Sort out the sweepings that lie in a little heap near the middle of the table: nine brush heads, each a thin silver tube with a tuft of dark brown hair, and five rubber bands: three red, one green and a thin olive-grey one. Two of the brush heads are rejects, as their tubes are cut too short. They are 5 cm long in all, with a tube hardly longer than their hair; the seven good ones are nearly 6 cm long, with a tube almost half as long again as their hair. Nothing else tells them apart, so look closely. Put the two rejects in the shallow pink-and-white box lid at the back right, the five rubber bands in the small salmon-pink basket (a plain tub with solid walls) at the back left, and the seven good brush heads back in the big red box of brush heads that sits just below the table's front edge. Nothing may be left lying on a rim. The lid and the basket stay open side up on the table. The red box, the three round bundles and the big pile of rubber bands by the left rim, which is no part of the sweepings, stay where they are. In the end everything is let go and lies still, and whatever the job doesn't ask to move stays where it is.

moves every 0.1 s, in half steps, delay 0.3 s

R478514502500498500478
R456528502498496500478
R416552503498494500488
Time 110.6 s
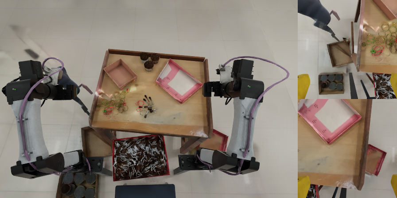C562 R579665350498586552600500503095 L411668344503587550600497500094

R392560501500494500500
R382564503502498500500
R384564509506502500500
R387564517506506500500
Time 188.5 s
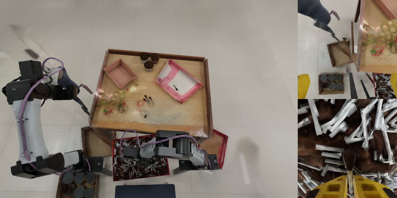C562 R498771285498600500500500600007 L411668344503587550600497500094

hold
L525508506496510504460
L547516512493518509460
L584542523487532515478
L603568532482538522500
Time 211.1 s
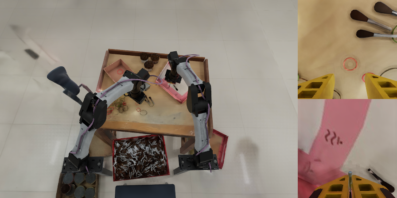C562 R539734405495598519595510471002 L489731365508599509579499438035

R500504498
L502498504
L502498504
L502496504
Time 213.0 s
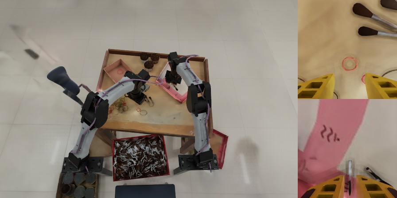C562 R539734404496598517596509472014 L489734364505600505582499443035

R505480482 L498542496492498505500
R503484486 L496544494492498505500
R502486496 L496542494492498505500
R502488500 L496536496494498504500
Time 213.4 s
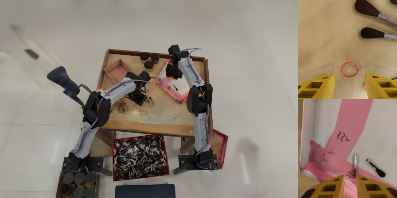C562 R539723406495598521596511473014 L489737364504600503582499443035

R500488502 L496534496494498504500
R500488502 L496534494494500504500
R500490502 L496534496494500504500
L496534496494500504500
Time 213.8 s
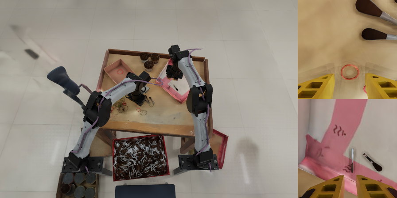C562 R539722404496598518596509472014 L489739364503600502583499444035

L496530496494500504500
L498518496
L498516496
L498514496
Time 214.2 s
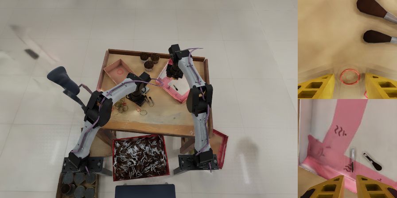C562 R539721404496598518596509473014 L489741364502600501583499444035

L496514496
L496514496
L496514496
L496514496
L498514496
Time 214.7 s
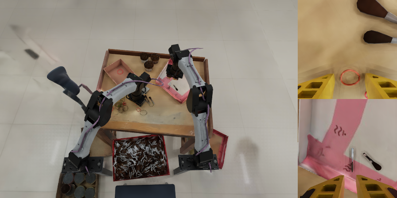C562 R539721404496598518596509472014 L489741364502600501583499444035

L498514496
L498514496
L496514496
L496514496498500502476
L496514496498500502476
L498514494496500500487
L496514494496500502491
L496514494496500502491
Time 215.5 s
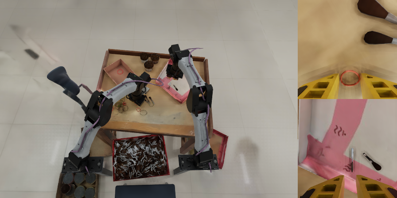C562 R539721404496598518596509472014 L489741364502600501583499444025

L497514492496500502491
L498494494500500498490
L498476494504500496490
L498428494513500489490
L498380494521500482490
L500362498524500480490
L507348507528500478490
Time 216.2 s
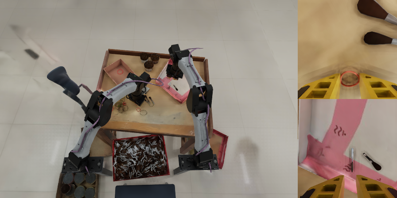C562 R539721404496598518596509472014 L489741364502600502583499444021

L507376507523500482490
L502414502515500489490
L498442498509500493490
L498446498509500493490
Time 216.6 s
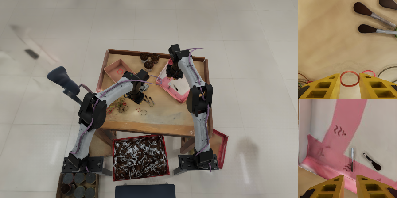C562 R539721404496598518596509472014 L489730364508599509583498444021

L498448498507500493490
L498448498507500493490
L498448498507500493490
L500454500507500493490
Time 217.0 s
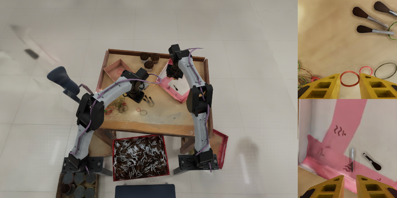C562 R539721404496598518596509472014 L489727364509599510583498444021

L502468500506500496490
L502488500
hold
L500506502
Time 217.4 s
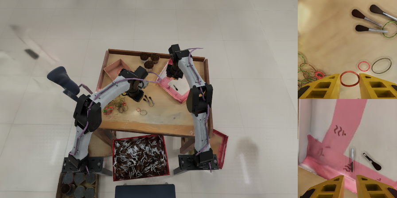C562 R539721404496598518596509472014 L488721364511598513583498444021

L500506502
L502506502
L502506502
L502506502
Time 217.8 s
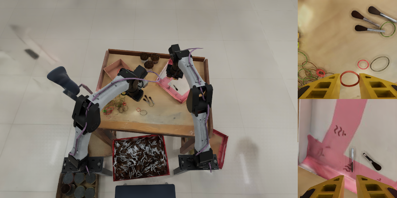C562 R539721404496598518596509472014 L488720363512598514583498444021

L502506502
L502506502
L502506502
L502506502
R480490482500486498500 L490494525506502500490
R463482463500472496500 L480482546510502499490
R426486426495444490500 L461468585522506498490
R395490396493420489500 L435460622530508500490
R382512383493406489500 L419468645536512501490
R382536383493402489500 L418480655541514505490
R410548403495416490500 L422496655543518507490
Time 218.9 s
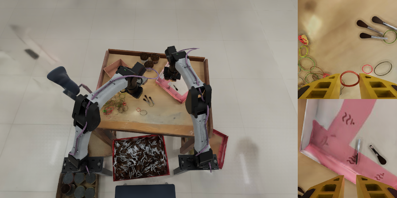C562 R535721400496599516598507482014 L488718368514598517582498443021

R430550425496430494500 L428504656543518507490
R454532454500450498500 L432516658545518506490
R472514472502466500500 L433520662547518506490
R487502485502480502500 L436542654547516506490
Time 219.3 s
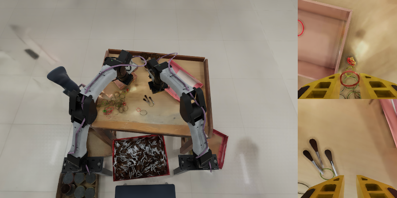C562 R513727378496600508594501534014 L473715392516593534581508442021

R495496488500490502500 L440556649547516506490
R501494490500494502500 L463566611539514505490
R503492488 L482570578530512502490
R503494486 L500550544522510500490
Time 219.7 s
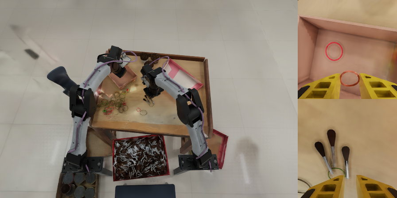C562 R509731374495600508587500550014 L461724414515586548578520440021

R503494486 L506536530516508499490
R503494488 L508516523514508499490
R501496492 L505506518512506499490
R500500494 L505506512508506499490
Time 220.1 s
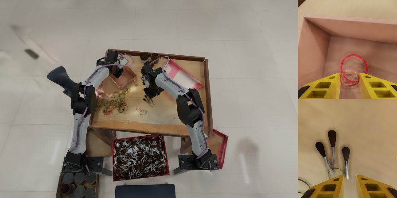C562 R509730374495599509586500551014 L456736424515582556576526440021

R500502496 L503508508506504500490
R500504496 L502506506504504500490
R498502498 L502508506
R498502498 L500508504
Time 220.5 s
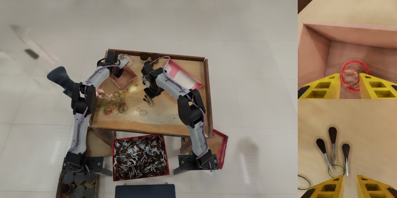C562 R509730373494599509586500551014 L457736426517580558575528440021

L500508502
L498506502
L498506500
hold
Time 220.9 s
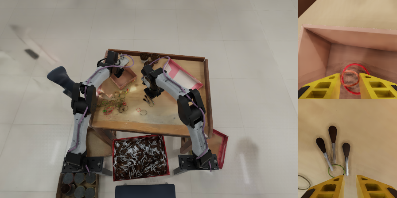C562 R509730373495600508586500551014 L457737426518579559574529440021

hold
hold
hold
R498520500496500496500 L498498500500500500514
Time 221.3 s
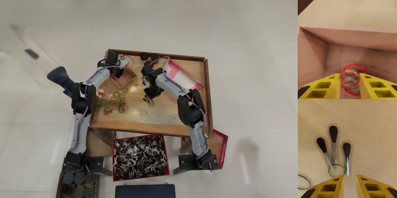C562 R509730373494600508586501551014 L457738426518579559574529439021

R496542500492500495500 L498498500500500500512
R496554500489500493500 L498482500500500500508
R496568500487500491500 L498466500
R500568498487500491500 L498434500
R500558498489500493500 L498400502
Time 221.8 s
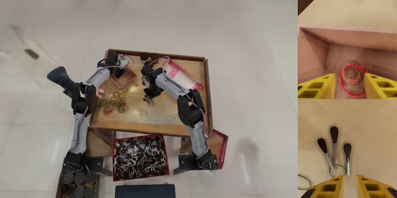C562 R509730373494600508586501552014 L457738426518579559574529439033

R500544500492502495500 L498386504506500500500
R500536502494502494500 L498392500506500500500
R500536500494502494500 L495416490
R502538498494502494500 L495422490504498500500
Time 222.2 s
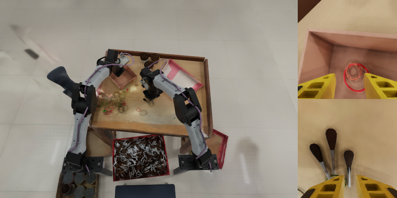C562 R509737372497600504585500552014 L457734426518579558574528439033

R504538496492502495500 L498426496506498500500
R504538496492502495500 L498432496508498499500
R504536496494502494487 L498430500510498499500
R504532498494502494487 L498430502510500499500
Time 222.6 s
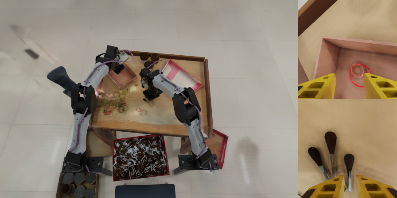C562 R508738373498600503585500552014 L457728427518579558574528439033

R504528498494502496500 L498430502510500499500
R502528498494502496500 L498430502510498499500
R502528498494502496500 L498434502512498497500
R504526498496502496500 L498446504510498499500
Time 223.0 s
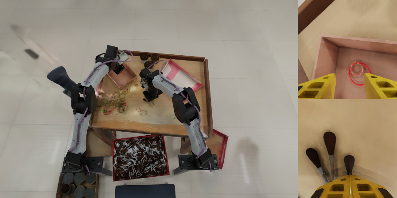C562 R508739372498600502585500552000 L457728426517580557574528438033

R502500498500500500500 L498472502
R502478500504500502500
R502446500511500507500 L498522498
R502414500517500511500 L500524498
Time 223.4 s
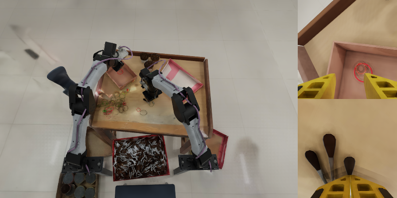C562 R508740373498600501585501552000 L457719426518577561574530440033

R502400500519500513500 L500524498
R500390502523500514500 L502524498
R500412502519500511500 L502524498
R504444498511500507500 L502522498
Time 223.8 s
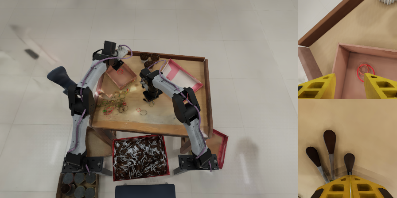C562 R508738372498600503585501552000 L457716427518576563574531441033

R504466498506500504500 L502522498
R504474498 L502522498
R504474498 L502520498
R504474498 L502516498
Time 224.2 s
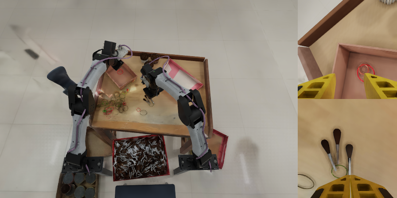C562 R508728373493599510585501552000 L457716427518576563574532441033

R504474498 L502508498
R502474498
R502480500
R502492500
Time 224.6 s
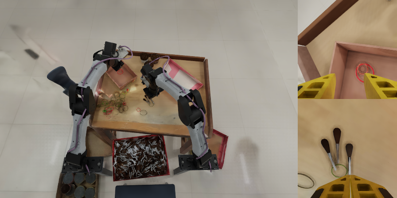C562 R508728373493599510585501552000 L457718427517577561574531440033

hold
R502508498
R502506500
R502504500
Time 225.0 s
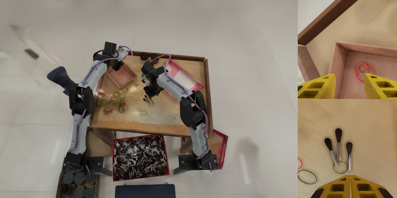C562 R508724373491599512585501552000 L457719427517577561574531440033

R502504500
R500504500
R500504500
R500504500
R500504500
R500504500
R500530500494502496514
R502554500489502493514
R502566500487502491511
R500570500485502491500
R498564502487502493500
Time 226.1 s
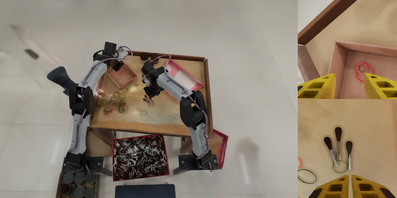C562 R508725373492599512585501552008 L457719427517577561574531440033

R496554506491502493500
R495542508494500494500
R495534508
R496526506496502498500
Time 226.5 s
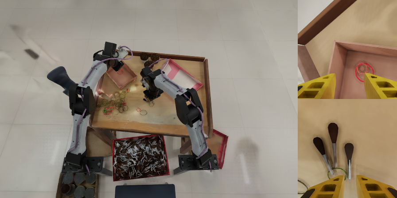C562 R509734371497600504585501552014 L457719427517577561574531440033

R496522506
R496522506498502498500
R496522504
R496522504498500498500
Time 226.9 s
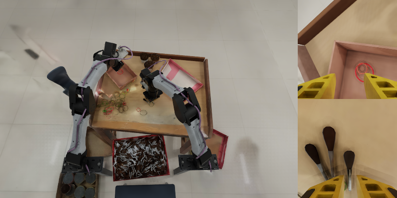C562 R509739371499600501586501552014 L457719427517577561574531440033

R496520506
R496520506498500498487
R496518506498500500487
R496518504498500498494
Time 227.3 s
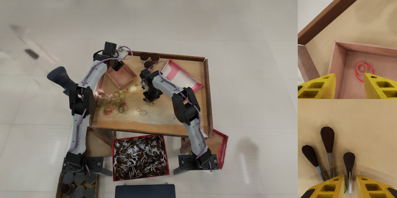C562 R509740371499600500586501552014 L457719427517577561574531440033

R498516504498500498494
R496516504498500498494
R496494506502500502494
R496472504506500506494
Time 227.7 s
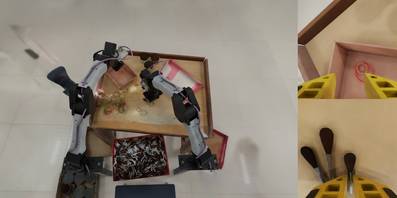C562 R509741371499600500586500552007 L457719427517577561574531440033

R498440504513500509494
R498408504519500513494
R498394504523500514494
R496388504523500516494
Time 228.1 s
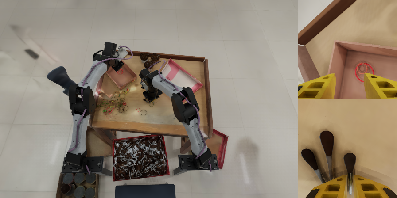C562 R509741372500600500586500552007 L457719427517577561574531440033

R496416504519500513494
R500448500511500507494
R502472498506500504494
R504478496
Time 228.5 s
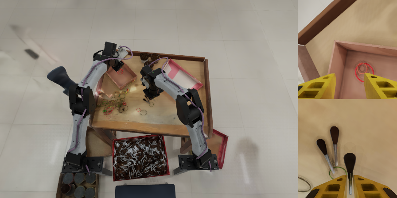C562 R508730373495600508586501552007 L457719427517577561574531440033

R504476496
R502476496
R500472500506500504494
R498472502506500504494
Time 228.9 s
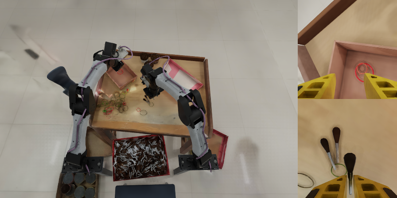C562 R508728373494599509586501552007 L457719427517577561574531440033

R498482502
R500494500
R500504500
R500506500
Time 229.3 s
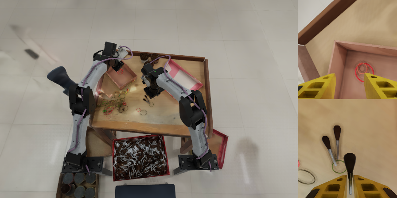C562 R509725372493599511586501552007 L457719427517577561574531440033

R500506500
R500506500
R500506500
R500506500
R500506500
R500506500
R500506500
R500504472498498498494 L512492475496506504513
R502504444498494498494 L526484452491514511513
R502496394496486496494 L548474404483526519507
R497474364500482498494 L576452370480538526500
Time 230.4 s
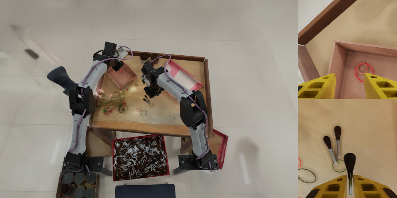C562 R509725372492599512586501552007 L457719427517578561574530440035

R490460352504478502494 L592448344478548530500
R490464352506480504494 L591458338478550530500
R494484352504480502494 L579492335474550530500
R500502352500482498494 L565520336468550531500
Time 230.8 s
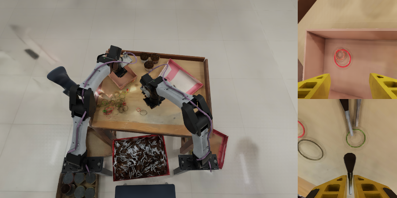C562 R510729357496600505582500557007 L461722415515585551567529432045

R500522354500484498494 L561538339468550529500
R501534357500486498494 L561540341468550527500
R499554366500488500494 L563540340470550522500
R496570376500490500494 L568538346471550518500
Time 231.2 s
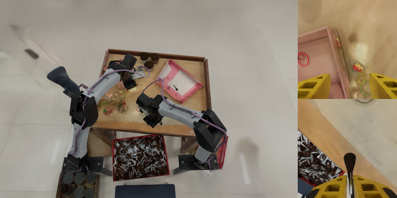C562 R509726326496600504571500570007 L479719386515593534539526412045

R491592392500494504494 L556532367475544512500
R486608405500496506494 L547526388477538508500
R482626423501498508494 L530514421482526503500
R479642433498500506494 L518508444484518501500
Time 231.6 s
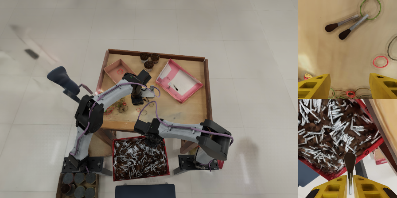C562 R512736301501600501561499579007 L489728362509598516512514402045

R474630452499502510494 L503506466488512501500
R469610464499502512494 L498502476490508501500
R464572481499504516494 L496502480492506501500
R465550487499504514494 L497500482492506501500
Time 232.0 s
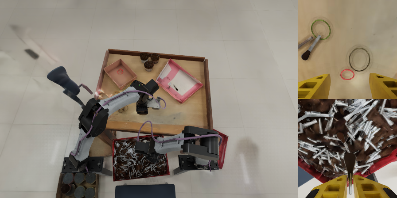C562 R515757287505600501557496582007 L495731351509599508499509400045

R475526492499504512494 L497498484492506501500
R488516495498502506494 L497498484492504501500
R496508494 L497496488494504500500
R502508496 L499496490
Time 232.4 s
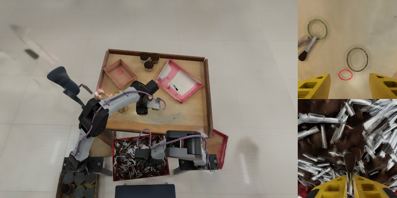C562 R512769284501600501557498582007 L495731350508599507498508400045

R506508496 L500496494
R508506495 L500496498
R508506495 L502496500
R506504496 L502496502
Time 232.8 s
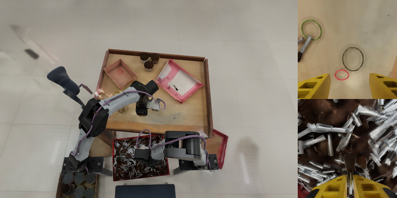C562 R510769284497600502558500582007 L494731349508600505496505400045

R504502498 L502496502
L502496502
L502496502
L502496502
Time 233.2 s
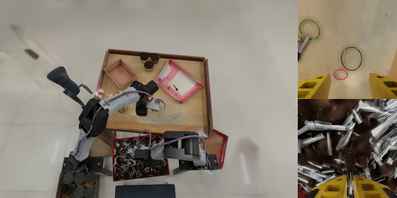C562 R510770283498600501558500582007 L494731349508600504496504400045

L502496502
L502496502
R502500500500500500514 L502496502
R502500500500500500512 L502496502
R502500500500500500509 L502496502
L502496502
L500496502
L500496502
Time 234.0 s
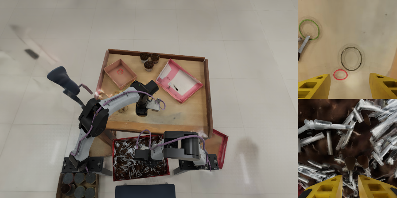C562 R510770283499600501558500582018 L494731349508600504496504400045

R499478510502504502500 L500518502498500502500
R495458518502508504500 L500540500494500506500
R492412527503510508500 L500554498493500509500
R488374531503512510500 L498566496489500511500
